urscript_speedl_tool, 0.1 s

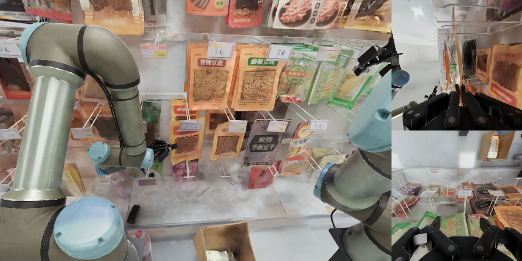R 580 211 675, -4 89 45, -100 0 -9, 88. L -62 581 716, 94 -17 31, -31 -1 95, 6. Camera 1042, 3 57 82, 100 -6 0

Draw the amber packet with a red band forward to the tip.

speedl(in_tool([0.000, 0.000, 0.000, 0.00, 0.00, 0.00]), a=5) # right
rq_move(0) # right
speedl(in_tool([-0.002, -0.004, -0.004, 0.00, 0.00, 0.00]), a=5) # left
rq_move(254) # left
